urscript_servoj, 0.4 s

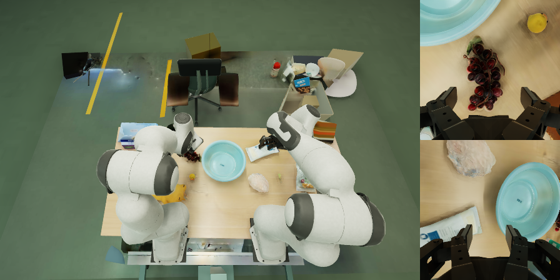R joints -7 -21 -2 -153 25 125 107, 375 -240 224, -2 37 -93, -5 93 37, 45. L joints 17 2 -28 -151 4 153 70, 418 166 105, 0 2 -100, -76 65 1, 84. Camera -111 44 1237, 46 0 -89, -1 -100 0
servoj([-0.1176, -0.3646, -0.0399, -2.6710, 0.4366, 2.1755, 1.8716]) # right
rq_move(119) # right
servoj([0.3006, 0.0344, -0.4929, -2.6417, 0.0718, 2.6685, 1.2302]) # left
rq_move(4) # left

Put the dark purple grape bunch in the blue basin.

servoj([-0.1162, -0.3547, -0.0391, -2.6674, 0.4386, 2.1794, 1.8692]) # right
rq_move(121) # right
servoj([0.3019, 0.0753, -0.4871, -2.6191, 0.0900, 2.6824, 1.2220]) # left
